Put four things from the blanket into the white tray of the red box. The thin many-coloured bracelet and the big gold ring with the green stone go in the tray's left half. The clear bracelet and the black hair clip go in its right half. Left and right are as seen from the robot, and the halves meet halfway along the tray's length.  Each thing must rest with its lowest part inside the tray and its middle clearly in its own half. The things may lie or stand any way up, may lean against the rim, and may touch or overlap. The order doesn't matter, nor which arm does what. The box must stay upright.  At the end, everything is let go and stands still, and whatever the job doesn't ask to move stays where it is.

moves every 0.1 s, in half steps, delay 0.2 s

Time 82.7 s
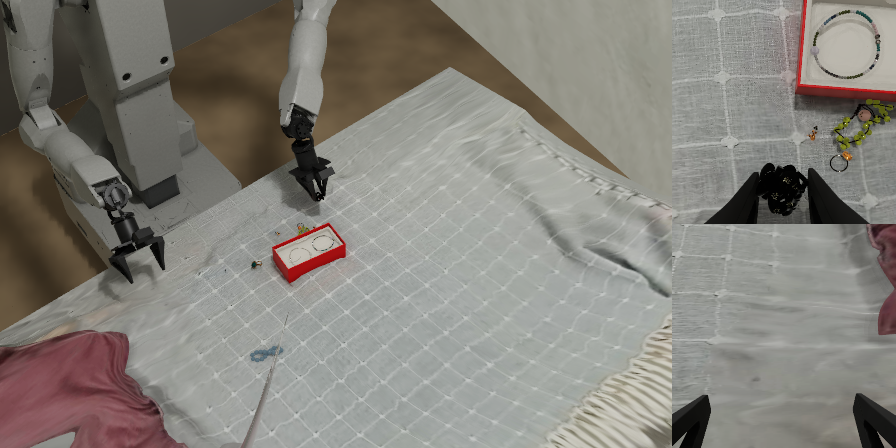C549 R377929575540563433424483438089e291911697 L485932645527589463418501443029e480855770 E500544

L483498431500502500500
L484496452
L475496447
L479498440500502500500
L480500431
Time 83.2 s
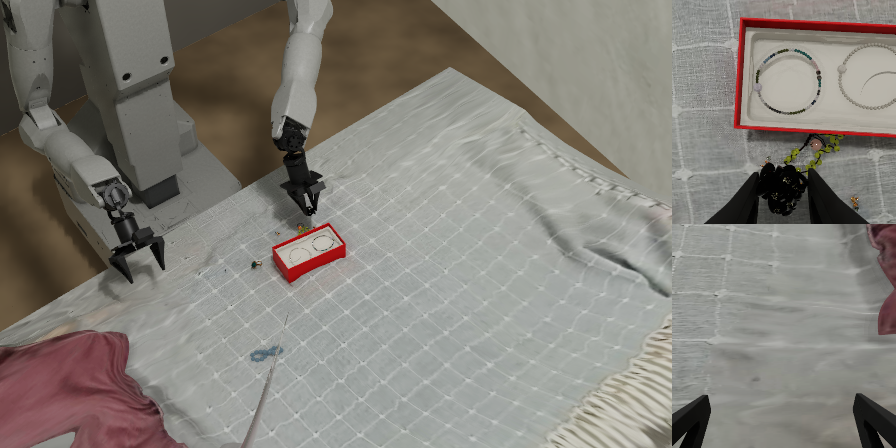C549 R377929575540563433424483438089e291911697 L479932632525589462417500445029e477858757 E500544

L484496452
L477494449500504500500e490490449
L479498440e484488439
L488492434498502499500
L485492435
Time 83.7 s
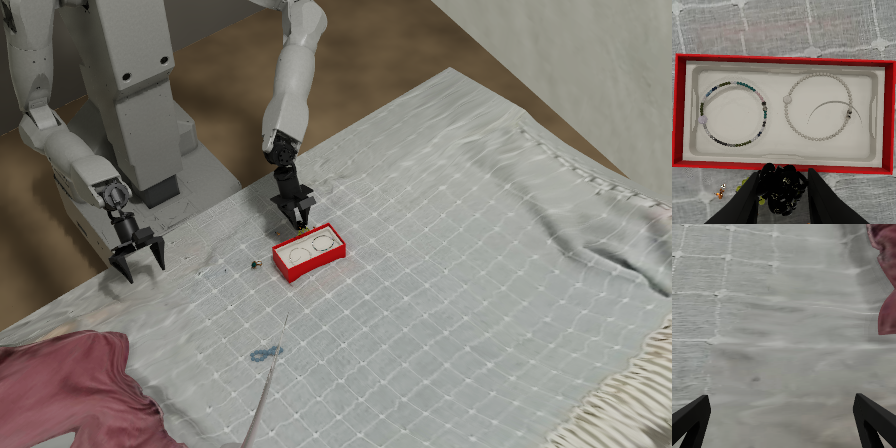C549 R377929575540563433424483438089e291911697 L474933619524589462416500446029e472859744 E500544

L474502436
L481524460
L489536481
L497536498
L508536506
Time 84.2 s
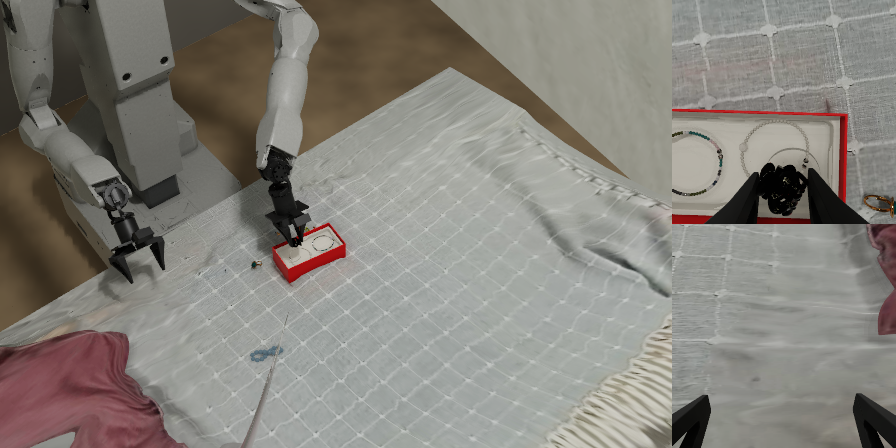C549 R377929575540563433423483438089e291911697 L470933604524589460415499447029e467859732 E500544

L506530505
L503524502
L502518501
L496516499
L496516499
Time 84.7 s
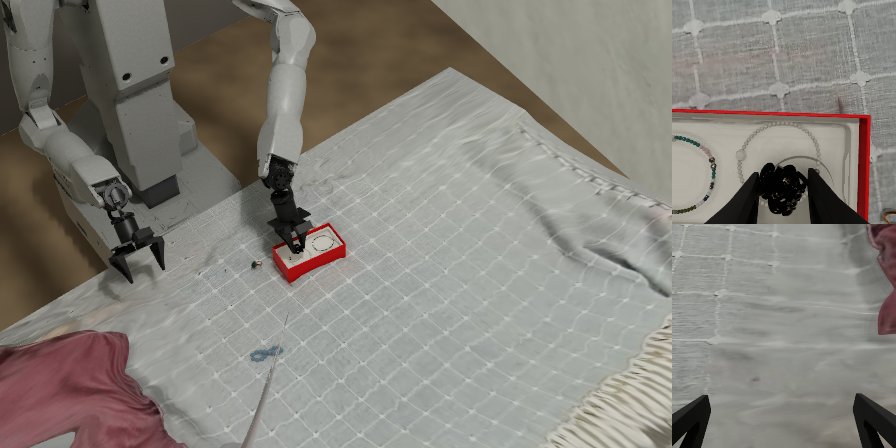C549 R377929575540563433423483438089e291911697 L472940606525589461416500446029e465861730 E500544

L500518500
L502518501e498496493
L502510501500500500514e501494496
L502502501500500500513
L501498498500500500508
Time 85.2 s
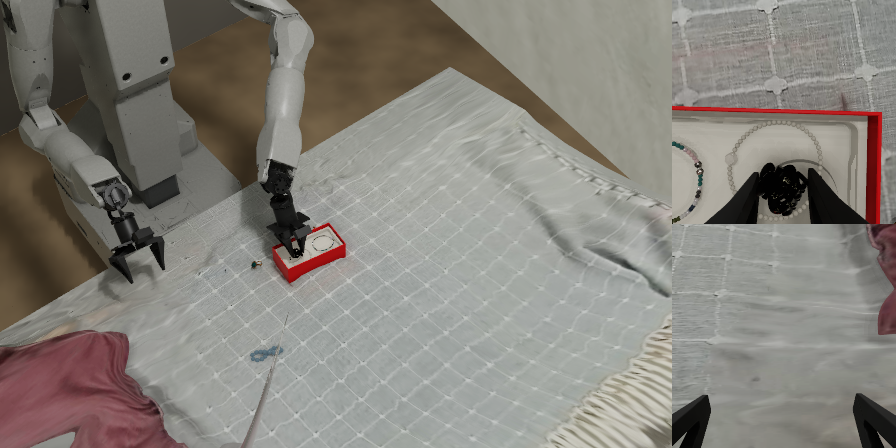C549 R377929575540563433423483438089e291911697 L472945606525589461415500447032e464862730 E500544

hold
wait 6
L500482500
L500464500
L496438499
L492418497
